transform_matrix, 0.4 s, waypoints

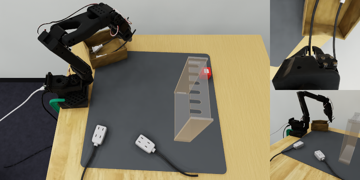R 155 154 84, 30 28 -91, -51 85 10, 7. Camera 151 -293 578, 3 45 -89, 100 -7 0
matrix: -0.805 -0.512 0.300 0.155 -0.438 0.854 0.282 0.154 -0.400 0.095 -0.911 0.084; gripper: 0.007

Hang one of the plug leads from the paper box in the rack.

matrix: -0.805 -0.512 0.300 0.155 -0.438 0.854 0.282 0.154 -0.400 0.095 -0.911 0.109; gripper: 0.000
